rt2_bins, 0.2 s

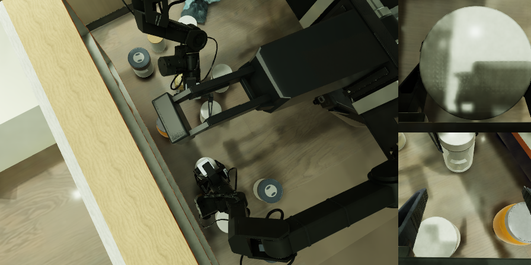R 301 -78 226, 34 77 -54, 92 -40 0, 100. L 344 102 110, 8 -61 -79, -99 -13 0, 82. Camera 382 118 1055, -8 -16 -98, -89 46 0

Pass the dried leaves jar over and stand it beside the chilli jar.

0 124 138 131 131 123 139 0 115 105 164 132 126 103 107
